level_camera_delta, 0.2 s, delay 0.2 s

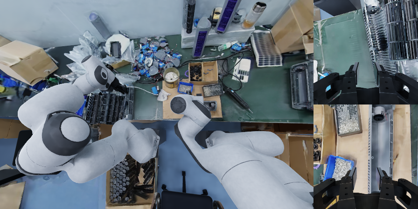R 91 771 200, 26 92 28, -1 30 -96, 34. L -382 778 292, 22 94 -25, -94 27 18, 26. Camera 939, -17 96 23, 98 17 0

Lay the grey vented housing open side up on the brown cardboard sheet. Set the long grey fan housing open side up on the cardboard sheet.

R492509502501502498499 L497505501501508496499
